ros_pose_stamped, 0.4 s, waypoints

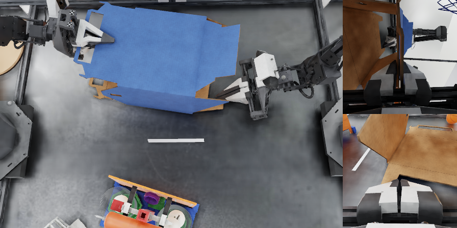R 112 -117 22, -11 91 -40, 99 11 0, 0. L 219 157 133, -8 -99 -14, -1 -14 99, 2. Camera -173 -7 781, 30 2 -95, 0 -100 -2
right_pose: {position: {x: 0.1122, y: -0.1168, z: 0.0221}, orientation: {x: -0.558, y: -0.624, z: -0.363, w: 0.410}}
right_gripper: {position: 0.0000}
left_pose: {position: {x: 0.2191, y: 0.1574, z: 0.1327}, orientation: {x: 0.756, y: -0.028, z: -0.026, w: 0.653}}
left_gripper: {position: 0.0022}

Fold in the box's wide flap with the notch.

right_pose: {position: {x: 0.1089, y: -0.1169, z: 0.0221}, orientation: {x: -0.558, y: -0.622, z: -0.365, w: 0.411}}
left_pose: {position: {x: 0.2191, y: 0.1573, z: 0.1327}, orientation: {x: 0.756, y: -0.028, z: -0.026, w: 0.654}}
left_gripper: {position: 0.0000}
